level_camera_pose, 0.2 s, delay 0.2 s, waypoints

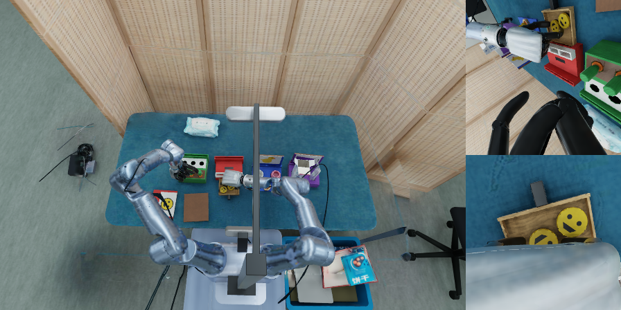R -6 1346 521, -4 98 -17, -97 0 26, 43, tips -10 94 120, -25 127 143, -25 80 84, -39 82 69, -57 80 62. L -176 1180 530, 81 48 34, -57 77 28, 36, tips 28 91 118, 56 120 141, 46 80 85, 53 84 62, 67 80 48. Camera 1366, 0 88 47, 100 0 0
R499837380496598483403500526043t500500500i500500500m500500500r500500500l500500500 L456795382581548534443577528036t500500500i500500500m500500500r500500500l500500500

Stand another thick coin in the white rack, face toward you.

R498837380496599484403500525028t501501498i500497499 L456795383581548534443578527034
